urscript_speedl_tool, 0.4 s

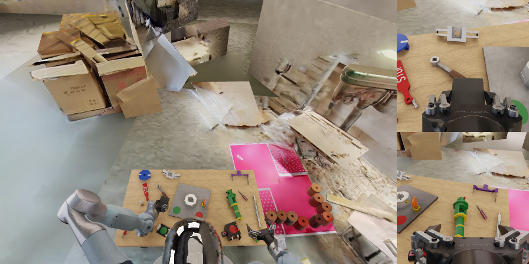R 334 1114 369, -20 57 79, 97 -1 25, 104. L -200 1276 542, 18 71 68, 97 -1 -25, 60. Camera 1676, 2 74 68, 100 -2 0

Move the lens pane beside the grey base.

speedl(in_tool([0.000, 0.000, 0.000, 0.00, 0.00, 0.00]), a=5) # right
rq_move(0) # right
speedl(in_tool([-0.055, -0.039, -0.027, 0.00, 0.00, 0.00]), a=5) # left
rq_move(151) # left
